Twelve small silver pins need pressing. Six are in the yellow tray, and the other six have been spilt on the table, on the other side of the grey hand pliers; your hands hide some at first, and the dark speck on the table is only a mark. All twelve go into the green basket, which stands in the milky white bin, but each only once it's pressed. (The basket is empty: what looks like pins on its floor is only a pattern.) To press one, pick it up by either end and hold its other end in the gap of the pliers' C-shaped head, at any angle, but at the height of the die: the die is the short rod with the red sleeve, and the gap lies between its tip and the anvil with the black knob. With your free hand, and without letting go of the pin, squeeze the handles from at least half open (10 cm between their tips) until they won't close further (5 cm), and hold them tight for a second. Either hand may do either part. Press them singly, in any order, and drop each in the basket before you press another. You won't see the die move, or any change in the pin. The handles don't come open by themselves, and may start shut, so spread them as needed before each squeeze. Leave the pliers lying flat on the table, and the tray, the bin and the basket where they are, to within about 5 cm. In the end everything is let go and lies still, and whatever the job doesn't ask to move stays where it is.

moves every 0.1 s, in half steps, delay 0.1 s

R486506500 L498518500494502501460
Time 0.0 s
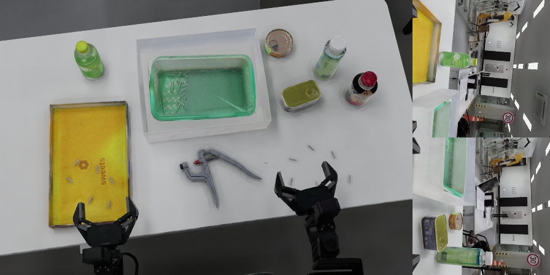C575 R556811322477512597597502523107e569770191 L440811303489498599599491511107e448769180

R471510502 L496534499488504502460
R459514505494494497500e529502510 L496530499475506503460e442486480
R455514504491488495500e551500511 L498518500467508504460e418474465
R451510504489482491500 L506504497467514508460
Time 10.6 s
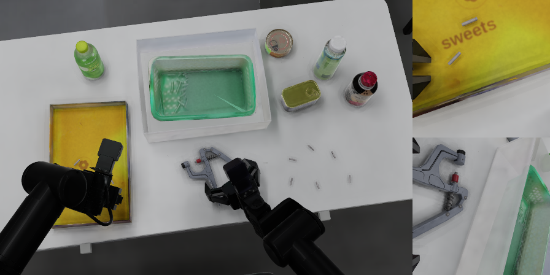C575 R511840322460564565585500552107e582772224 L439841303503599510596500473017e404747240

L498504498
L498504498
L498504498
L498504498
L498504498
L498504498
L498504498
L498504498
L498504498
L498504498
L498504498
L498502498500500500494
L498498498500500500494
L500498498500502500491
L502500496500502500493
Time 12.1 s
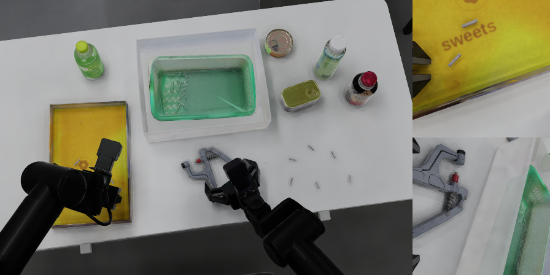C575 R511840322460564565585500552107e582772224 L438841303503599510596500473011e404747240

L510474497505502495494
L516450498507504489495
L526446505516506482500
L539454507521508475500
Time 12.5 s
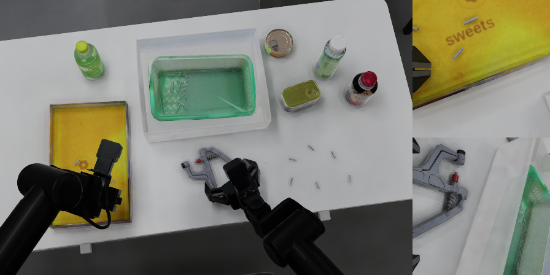C575 R511840322460564565585500552107e582772224 L441835303509599514595496471003e401745237

L551466498521510475500
L552474501523510475504
L560484504522512473500
L558490507522510473500
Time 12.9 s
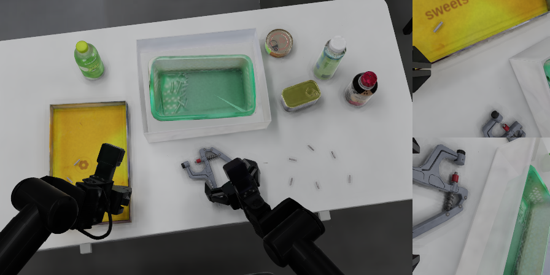C575 R511840322460564565585500552107e582772224 L452829305529591529591483462003e395743229

L558496516522510473500
L558502516519510474500
L558506522520510472500
L559508526520510472500
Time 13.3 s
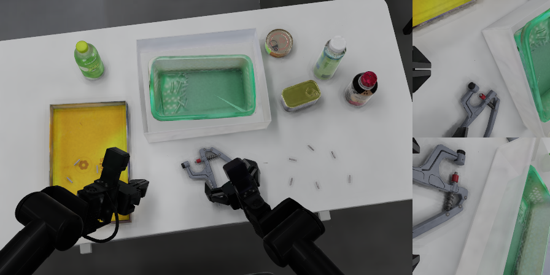C575 R511840322460564565585500552107e582772224 L464827309549578540583473452003e395745225

L551512525519508474500
L546510522517508478500
L536510517512506483500
L530504516510504487500
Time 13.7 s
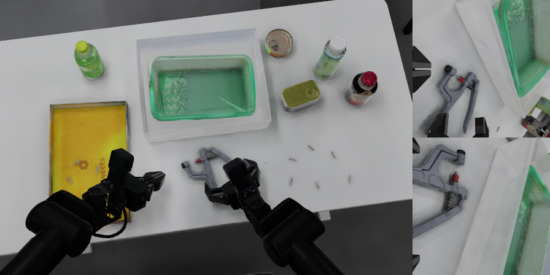C575 R511840322460564565585500552107e582772224 L473829314563562546575467442003e400750225

L527502513507504489500
L521502513505502491500
L517502510505502493500
L517500510505502493500
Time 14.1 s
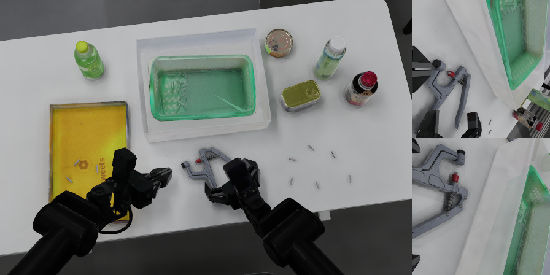C575 R511840322460564565585500552107e582772224 L477830317568555547571464439003e404754226

L517498510505502495500
L517498510505502495500
L515498510505502495500
L509496507
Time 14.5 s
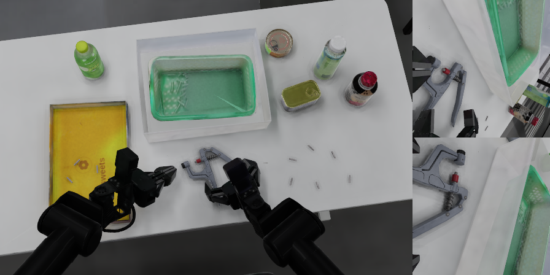C575 R511840322460564565585500552107e582772224 L480831318571552548569464437003e406756227

L505494507
L503492506
L503492504
L503492504
L503494504
L503494504
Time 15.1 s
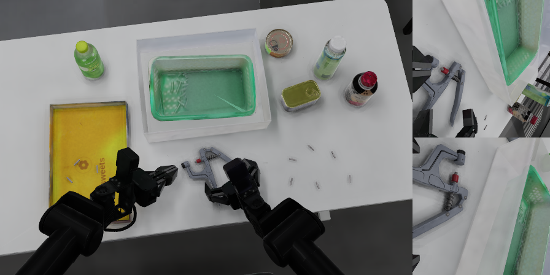C575 R511840322460564565585500552107e582772224 L480831319572551548568464437003e407756227

L502496502
hold
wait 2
L524500519
L542502536
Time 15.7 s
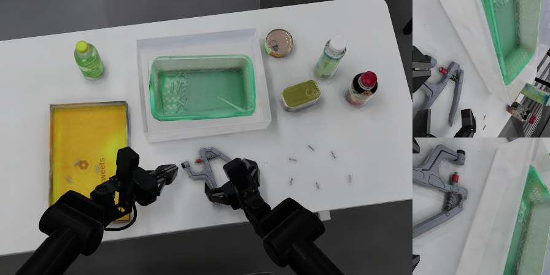C575 R511840322460564565585500552107e582772224 L481831320572551548568464437003e408756228

L538498533
L527500528
L523504525
L525502523
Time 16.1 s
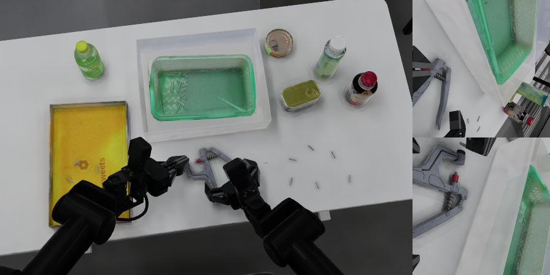C575 R511840322460564565585500552107e582772224 L488831325572550548568463436003e413758233

L520500519
L514502516
L510502513
L511502511
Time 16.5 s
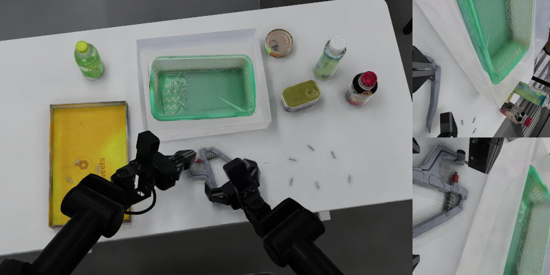C575 R511840322460564565585500552107e582772224 L492830329572550548568463436003e417759236

L511502509
L511504509
L509504509
L503502506
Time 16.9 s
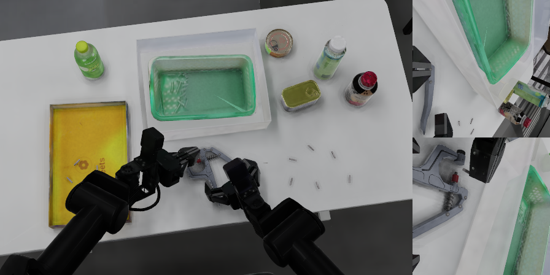C575 R511840322460564565585500552107e582772224 L495830331572550548568463436003e419760238

hold
L496504499
L498504500
hold
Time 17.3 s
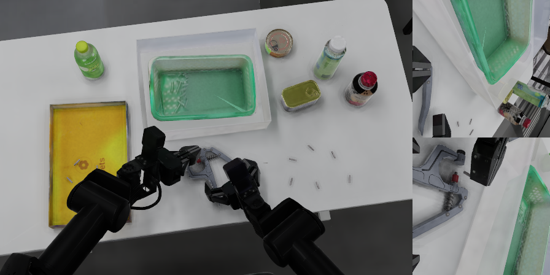C575 R511840322460564565585500552107e582772224 L495830331572550548568463436003e420760238

hold
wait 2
R500504500 L496510498
R500508498 L494516497
R500510498 L497516496
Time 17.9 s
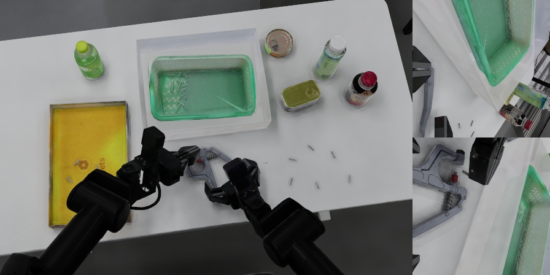C575 R511841323460564566585500552107e582772224 L494832332572550548568464437003e420760238

R501510496 L499514494
R499510496 L497516494
R501510496 L497516494
R499510496e509496511 L499516494
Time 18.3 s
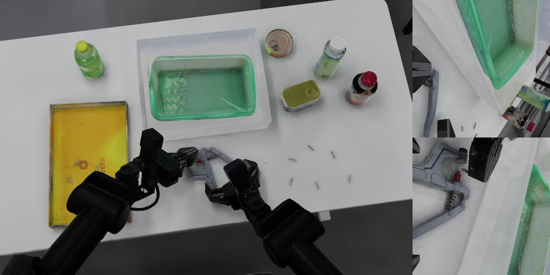C575 R511842322460564566585500552107e582772224 L493835331571550548568464437003e421760238

R500508498e509496511 L501510494
R502504502 L501504496
hold
hold
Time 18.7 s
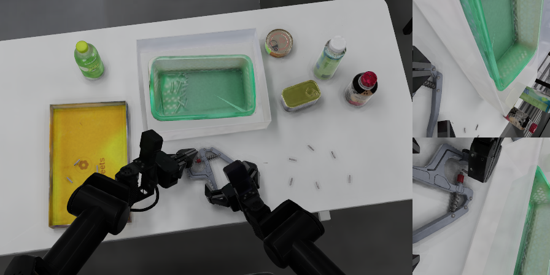C575 R511843322460564565585500552107e583772225 L493836331572550548568464437003e422761238

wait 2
R502498500500500500494
R502496496500500500494
R503494494500500500488
R503496494498500500488
R505496495498500500488
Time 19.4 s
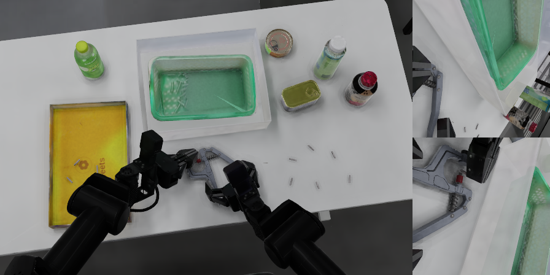C575 R511842321460564565585500553097e584772225 L493836331572550548568464436003e422761238

R505496495500500500488
R505496495500502500488
R505498495500502500488
R505498495500500500488e512496504
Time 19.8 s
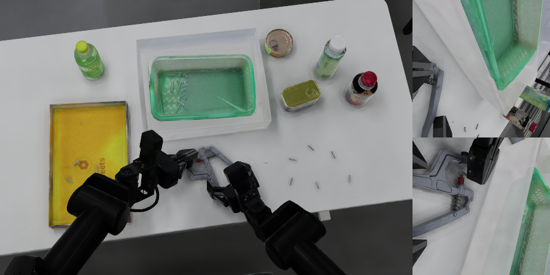C575 R511841320460564565585500552081e584772224 L493836331572550548568464436003e422761238

R505498495500500500488e514496504
R504496497500500498488
R502494498500500500488
R500496498500500500488
